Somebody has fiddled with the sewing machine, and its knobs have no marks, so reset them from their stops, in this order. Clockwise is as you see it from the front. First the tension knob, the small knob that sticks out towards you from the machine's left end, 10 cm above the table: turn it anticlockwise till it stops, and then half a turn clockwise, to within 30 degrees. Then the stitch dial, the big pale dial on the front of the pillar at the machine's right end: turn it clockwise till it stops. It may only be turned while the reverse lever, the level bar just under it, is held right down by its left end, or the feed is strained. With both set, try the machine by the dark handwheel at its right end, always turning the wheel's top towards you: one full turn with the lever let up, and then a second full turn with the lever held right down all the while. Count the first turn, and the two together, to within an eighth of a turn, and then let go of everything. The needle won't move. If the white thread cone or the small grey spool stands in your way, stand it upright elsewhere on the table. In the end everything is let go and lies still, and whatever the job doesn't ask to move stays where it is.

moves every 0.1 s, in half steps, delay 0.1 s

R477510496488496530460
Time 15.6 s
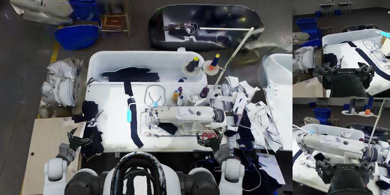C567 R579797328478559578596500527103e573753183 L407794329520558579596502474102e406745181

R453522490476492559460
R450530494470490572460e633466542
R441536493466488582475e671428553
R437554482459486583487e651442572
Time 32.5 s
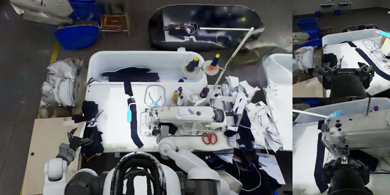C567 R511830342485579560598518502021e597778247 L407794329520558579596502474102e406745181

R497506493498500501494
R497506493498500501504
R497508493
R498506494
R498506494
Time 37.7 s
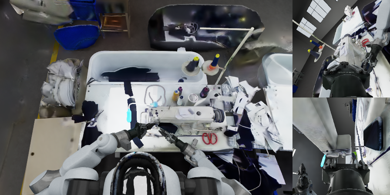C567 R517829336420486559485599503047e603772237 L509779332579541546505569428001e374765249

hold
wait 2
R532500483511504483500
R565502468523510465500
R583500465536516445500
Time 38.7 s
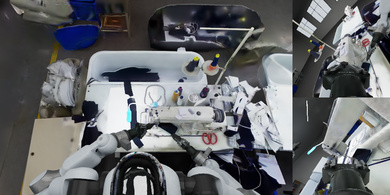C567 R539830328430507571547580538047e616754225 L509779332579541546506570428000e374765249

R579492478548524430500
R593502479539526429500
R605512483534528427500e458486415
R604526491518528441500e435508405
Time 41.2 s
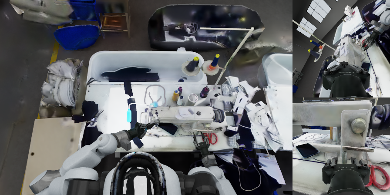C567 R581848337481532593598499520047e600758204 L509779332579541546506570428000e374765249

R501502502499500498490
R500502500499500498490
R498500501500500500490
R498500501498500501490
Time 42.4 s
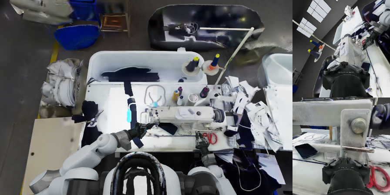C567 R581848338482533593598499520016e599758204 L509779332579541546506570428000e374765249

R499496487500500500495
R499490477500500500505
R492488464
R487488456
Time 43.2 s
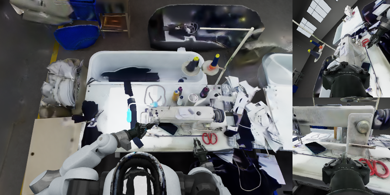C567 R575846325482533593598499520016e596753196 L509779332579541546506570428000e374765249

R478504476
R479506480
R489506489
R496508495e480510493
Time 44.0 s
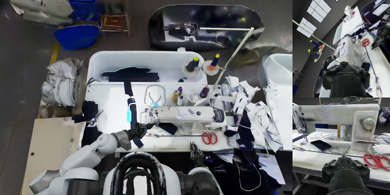C567 R570848320482533593598499520016e590754192 L509779332579541546506570428000e374765249

hold
hold
R501500502500500500540 L533508498508508503500
R500500500500500500540 L565518496516518509500
R501500497500500500540 L590526493520524512500
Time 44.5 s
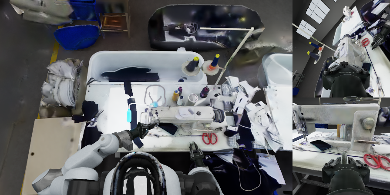C567 R570848320482533593598499520035e590754192 L513780331580540544501573432000e377768252

R501498497500500500525 L597530496523526515500
R504470483503500497513 L604534496523528515500
R507440469504498494505e488454459 L603538498523526515500
R517416478523494465500e464464452 L601546499520524514500
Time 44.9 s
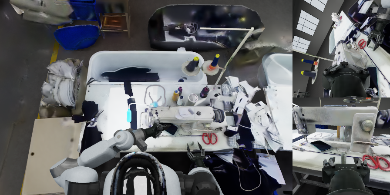C567 R571845317482532593598497520069e589752190 L534785330584541536482583447000e391777267

R529404493541492439500 L598550498520524514500
R535422506544492427500 L593558502520522514500
R539440517543494419500 L592562505518520512500e579518542
R543456526537498413500 L585572509513516510500e575516533
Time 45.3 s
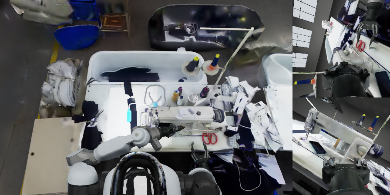C567 R575828316484513598583448520069e579750183 L555795330586544528466588466000e407781279

R544464530527500405500e470534512 L580580512510512509500
R545472534519504400500e503516514 L569592516507508508500
R535478536513506402500 L562594516507506506500
R529478540511508408500 L552594518504504505500
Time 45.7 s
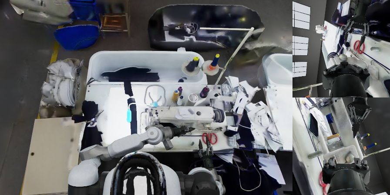C567 R584824322490506599526404508069e572757185 L572810331586545524460588476000e421784285

R528478543511508412500e511516517 L547588516502502506500
R521480548509506424500e526516522 L536576516e539496523
R510486552505502436500 L531566514501502502500e533492524
R503492552502502456500 L519554516
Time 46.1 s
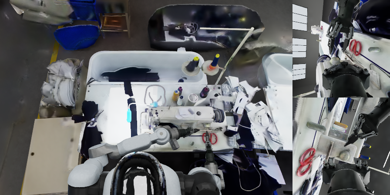C567 R590821331499504600464407503069e573761188 L582825333586546523458588478000e431784287

R501494553502500473500 L513546510
R497496531502498488500e519512521 L507524506
R497498510e516500507 L501508504
R497504499
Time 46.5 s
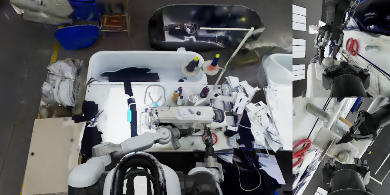C567 R591820339500502600449414502069e575764193 L584832335585547523458588478000e434784288

R497504499
hold
hold
hold
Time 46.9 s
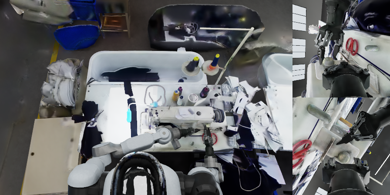C567 R591821339500503600449414502069e576764193 L584832335585547523458588479000e435784288

hold
R502498506 L498510501
R504498509 L496520501
R502498510 L496530501
R501498508 L499534498
R500500504 L499534496e502496510
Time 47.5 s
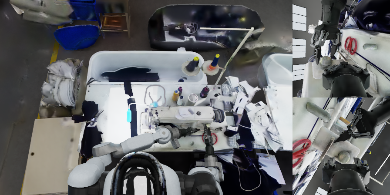C567 R591820340500503600449414502069e576765193 L584835336586546523458588479000e435784289

L496534495e501494513
L493536498
L493536498
R501502502500500500494 L493532498
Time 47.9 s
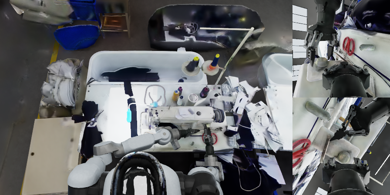C567 R591820340500503600449414502069e576765194 L585839336586545523459589479000e436783290

R500502500500500500494 L491528499
R500500500500500500488 L490522497
R500500500500500500488 L492516497e497496508
R500500500500500500488 L494514496e497496508
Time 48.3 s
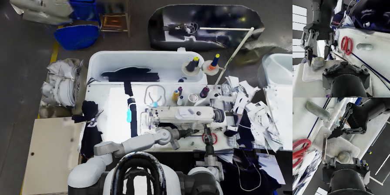C567 R591821341500503600449414502059e576765194 L585841336586545523459589479000e436784290

R500500500500500500488 L494514496
R500500500500500500488 L494514496
R500500500500500500488 L492514497
R500498500500500500488 L492514497
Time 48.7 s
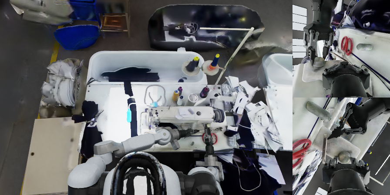C567 R591821341500503600449414502045e576765194 L585841336586545523459589479000e436783291

R500498500500500500488 L494514496
R498498501500500500494 L492514497
R498498501500500500494 L492514497
R500498500500500500494 L494514496
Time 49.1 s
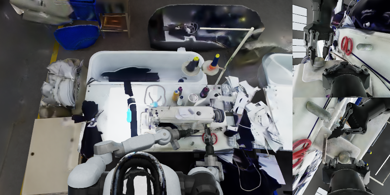C567 R591821341500503600449414502045e576765194 L585841336586545523459589479000e436783291

R500498500502500499504 L494514496
L492514497
R500498500500500517500 L492514497
R500500500501500536500 L494514496
R498498501502500559500 L492514497
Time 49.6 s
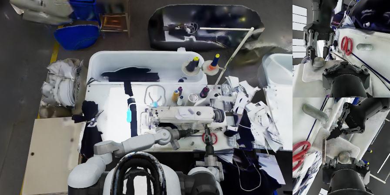C567 R591821341500503600457410502045e576765194 L585841336586545523459589479000e436783291

R500498500500500577500 L492514497
R500498500499500580500e506498500 L494514496
R498498501501500579500e509496501 L494514496
R498498501501500579500 L492514497
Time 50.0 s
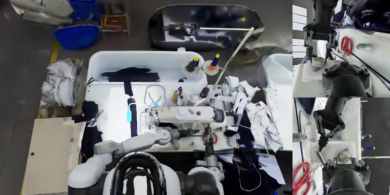C567 R591820341499502600513401503045e575765194 L585841336586545523459589479000e436783291

R500498500502500581500 L492514497
R500498500502498581500 L494514496
R500500500502500581500 L492514497
R500500500501500579500e543484507 L492514497
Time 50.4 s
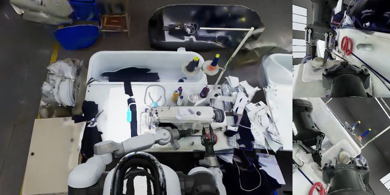C567 R590820341498501600569428502045e577765194 L585841336586545523459589479000e436783291

R500498500501500579500e553480509 L494514496
R500500500501498579500 L494514496
R501500502501498579500 L492514497
R501500502499498580500 L492514497
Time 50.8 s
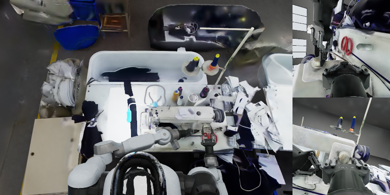C567 R590819340498499600598482501045e585762196 L585841336586545523459589479000e436783291

R500500500499498580500e496504501 L494514496
R500500500501498579500e464518490 L492514497
R503500501502502581500 L492514497
R501500502501500579500 L494514496
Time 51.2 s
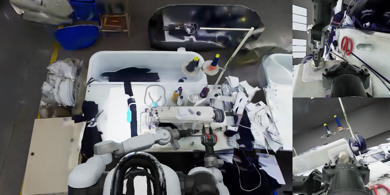C567 R591819340499498600590543502045e587761196 L585841336586545523459589479000e436783291

R501500502501500579500e475512497 L492514497
R500500500501500562500e473514496 L492514497
R501500502500500545500 L494514496
R501500502501500523500 L494514496
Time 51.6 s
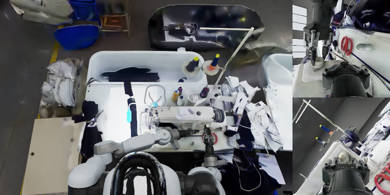C567 R592818340500497600557582502045e584763196 L585841336586545523459589479000e436783291

L492514497
L492514497
L494514496
L494514496
L492514497
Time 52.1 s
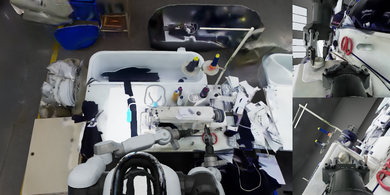C567 R592818340501497600552586502045e583763196 L585841336586545523459589479000e436783291

L492514497
L494514496
L492514497
L492514497
L494514496
L494514496
L492514497
R500500500500500517500 L492514497
R500500500501500534500 L494514496
R498502501501500558500 L492514497
R500502500499500575500 L492514497
